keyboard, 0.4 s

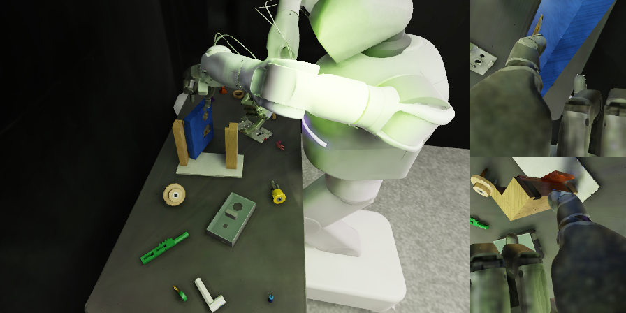R 28 600 750, -76 65 1, 11 12 99, 58, tips -57 -56 202, -55 -124 201, -29 -73 101, -9 -76 96, 11 -84 87. L -138 585 839, -26 95 -17, -72 -7 69, 56, tips -51 64 199, -51 130 198, -23 80 98, -2 81 92, 15 86 84. Camera 826, 0 72 70, 100 0 0

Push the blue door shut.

R> a3 f5 s1 i1 q1 z2 L> z2
